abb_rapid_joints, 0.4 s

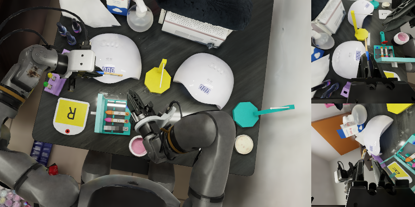R joints -117 -21 129 -39 -98 -17 76, 260 40 154, 74 56 -37, -48 5 -88, 20. L joints -67 77 -65 9 -52 11 -65, 306 134 152, 12 -73 -67, -99 -15 -2, 5. Camera 146 30 859, 15 -9 -99, 17 -98 11
T_ROB_R: MoveAbsJ [-116.8,-21.3,128.7,-38.9,-98.2,-17.4,75.8], vmax, fine, tool0;
T_ROB_R: g_MoveTo 19.8;
T_ROB_L: MoveAbsJ [-67.0,77.3,-65.2,9.4,-51.5,10.7,-64.8], vmax, fine, tool0;
T_ROB_L: g_MoveTo 5.3;

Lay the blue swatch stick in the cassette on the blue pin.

T_ROB_R: g_MoveTo 21.1;
T_ROB_L: MoveAbsJ [-65.3,75.4,-65.0,10.6,-59.9,16.8,-65.1], vmax, fine, tool0;
T_ROB_L: g_MoveTo 0.8;
